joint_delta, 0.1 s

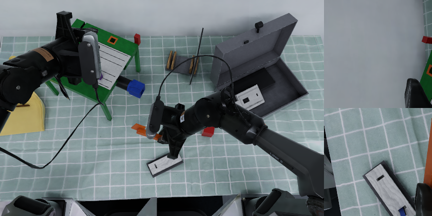R joints 43 85 -59 25 52 -48, 187 -24 161, -4 44 -90, 98 -17 -12, 14. L joints -19 71 -73 -17 38 93, 351 135 371, 75 -44 -50, -55 3 -84, 30. Camera 0 2 847, 37 -3 -93, -1 -100 3

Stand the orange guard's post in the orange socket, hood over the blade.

R499490501502506502486 L442434644911346207501
